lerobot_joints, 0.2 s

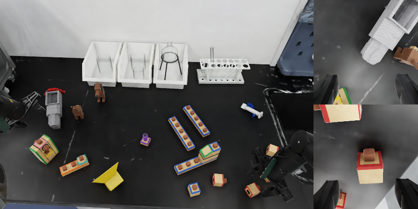R joints -8 102 -62 17 66 52, 289 -282 62, -9 27 -96, -92 -39 -3, 55. L joints 28 119 -105 -17 63 -14, 455 481 137, 42 -8 -90, 65 -66 36, 59. Camera -1 24 766, 65 3 -76, 5 -100 0
{"right_j1.pos": -8.1, "right_j2.pos": 102.5, "right_j3.pos": -62.4, "right_j4.pos": 16.5, "right_j5.pos": 66.2, "right_j6.pos": 52.0, "right_grip.pos": 56, "left_j1.pos": 28.0, "left_j2.pos": 119.4, "left_j3.pos": -104.8, "left_j4.pos": -16.5, "left_j5.pos": 63.3, "left_j6.pos": -14.2, "left_grip.pos": 60}

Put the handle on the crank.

{"right_j1.pos": -8.1, "right_j2.pos": 102.5, "right_j3.pos": -62.4, "right_j4.pos": 16.5, "right_j5.pos": 66.2, "right_j6.pos": 52.0, "right_grip.pos": 57, "left_j1.pos": 27.5, "left_j2.pos": 119.4, "left_j3.pos": -105.6, "left_j4.pos": -16.1, "left_j5.pos": 62.9, "left_j6.pos": -14.6, "left_grip.pos": 61}
